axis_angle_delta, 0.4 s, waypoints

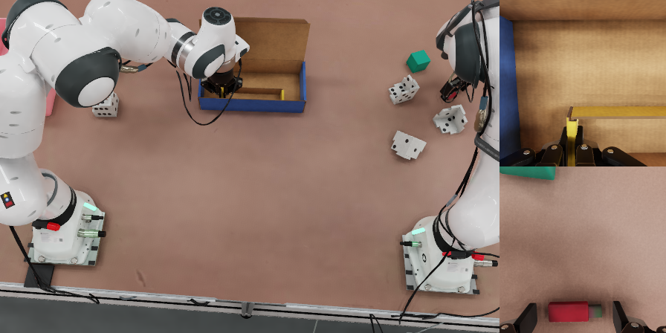R 513 -641 9, 0 -1 -100, 54 -84 0, 77. L 425 125 37, 0 1 -100, 4 -100 -1, 10. Camera -302 3 1166, 39 1 -92, 7 -100 2

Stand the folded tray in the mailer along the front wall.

right position: 0.0 0.0 0.0; rotation: -0.36 0.83 0.42 0.1; gripper: 7.8
left position: 0.1 0.0 -1.0; rotation: -0.85 -0.50 0.18 0.6; gripper: 0.0
